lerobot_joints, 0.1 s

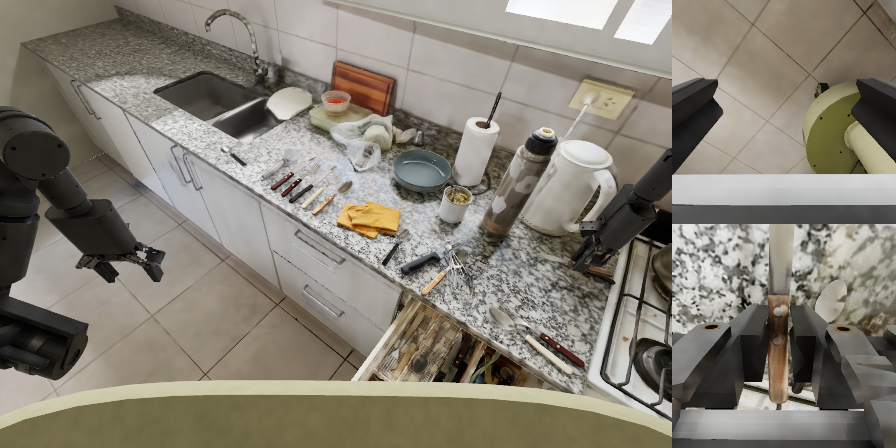R joints -20 42 29 -53 71 93 -68, 557 -572 64, 0 -1 -100, 93 -36 0, 13. L joints -126 -80 112 -110 -34 138 -40, 466 411 124, -2 -1 -100, 2 -100 1, 78. Torso joints 155. Base. Camera 117 -1 688, 66 1 -75, 1 -100 0
{"right_j1.pos": -19.8, "right_j2.pos": 42.1, "right_j3.pos": 28.7, "right_j4.pos": -52.8, "right_j5.pos": 71.0, "right_j6.pos": 92.9, "right_j7.pos": -67.9, "right_grip.pos": 17, "left_j1.pos": -126.2, "left_j2.pos": -79.6, "left_j3.pos": 112.0, "left_j4.pos": -110.5, "left_j5.pos": -33.8, "left_j6.pos": 138.4, "left_j7.pos": -40.1, "left_grip.pos": 100, "t1.pos": 155.0, "forward.pos": 0.0, "left.pos": 0.0, "turn_left.pos": 0.0}

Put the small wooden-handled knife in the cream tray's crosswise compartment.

{"right_j1.pos": -19.3, "right_j2.pos": 42.1, "right_j3.pos": 28.7, "right_j4.pos": -52.9, "right_j5.pos": 71.0, "right_j6.pos": 93.4, "right_j7.pos": -67.8, "right_grip.pos": 0, "left_j1.pos": -126.2, "left_j2.pos": -79.6, "left_j3.pos": 112.0, "left_j4.pos": -110.5, "left_j5.pos": -33.8, "left_j6.pos": 138.4, "left_j7.pos": -40.1, "left_grip.pos": 100, "t1.pos": 155.0, "forward.pos": 0.0, "left.pos": 0.0, "turn_left.pos": 0.0}
